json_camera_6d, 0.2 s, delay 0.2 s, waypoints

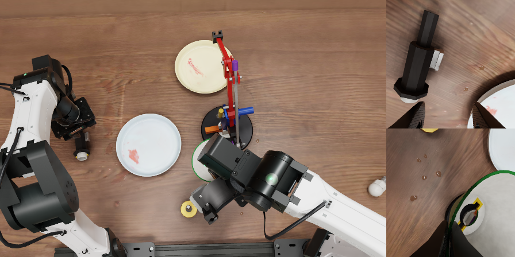R 71 105 728, -18 10 98, -63 -78 -3, 4. L -288 3 877, 9 36 93, 85 -51 12, 40. Camera 917, -1 -32 -95
{"right": {"position": [0.071, 0.105, 0.728], "rotation": [-0.758, 0.620, -0.203, -0.628, -0.777, -0.030], "gripper": 0.004}, "left": {"position": [-0.288, 0.003, 0.877], "rotation": [-0.519, -0.779, 0.352, 0.850, -0.512, 0.121], "gripper": 0.040}}

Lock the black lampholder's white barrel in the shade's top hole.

{"right": {"position": [0.070, 0.105, 0.728], "rotation": [-0.763, 0.613, -0.204, -0.621, -0.783, -0.030], "gripper": 0.000}, "left": {"position": [-0.335, -0.028, 0.908], "rotation": [-0.229, -0.878, 0.420, 0.973, -0.223, 0.063], "gripper": 0.041}}
